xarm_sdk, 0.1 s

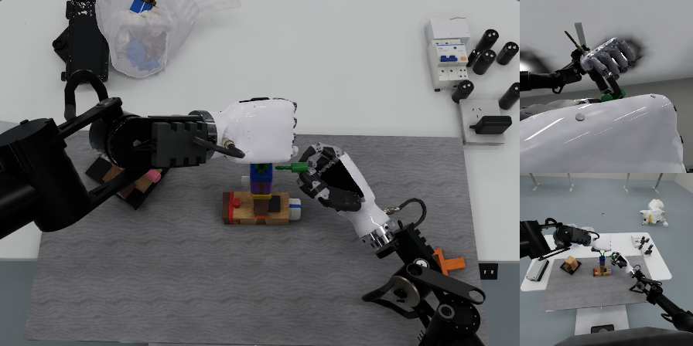R 439 -51 255, 8 65 76, 99 2 -12, 13, tips -55 118 183, -63 158 202, -63 120 151, -83 124 141, -103 129 132. L 460 8 283, 18 1 -98, 3 -100 0, 35, tips 36 110 188, 38 181 198, 43 127 147, 64 131 139, 85 135 132. Camera 150 3 977, 36 1 -93, 2 -100 0
right.set_servo_cartesian([439.4, -51.3, 254.8, -9.3, -39.8, -83.0])
right.set_gripper_position(121)
right.move_thumb(-55.2, 117.9, 182.8)
right.move_index(-62.9, 158.3, 202.3)
right.move_middle(-63.2, 119.8, 150.7)
right.move_ring(-83.2, 124.3, 140.7)
right.move_little(-103.4, 129.4, 131.8)
left.set_servo_cartesian([459.6, 7.9, 283.0, -180.0, -10.5, 1.7])
left.set_gripper_position(322)
left.move_thumb(36.1, 110.3, 187.8)
left.move_index(38.4, 181.1, 198.4)
left.move_middle(43.0, 126.7, 146.7)
left.move_ring(64.4, 131.4, 139.5)
left.move_little(85.5, 135.1, 132.4)

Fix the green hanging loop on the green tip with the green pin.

right.set_servo_cartesian([439.3, -51.3, 254.7, -9.3, -39.8, -83.0])
right.set_gripper_position(0)
right.move_thumb(-55.3, 117.6, 183.0)
right.move_middle(-63.1, 119.8, 150.6)
left.set_servo_cartesian([459.8, 7.8, 276.3, -179.9, -10.3, 1.7])
left.set_gripper_position(0)
left.move_thumb(36.1, 110.2, 187.8)
left.move_middle(43.0, 126.7, 146.6)
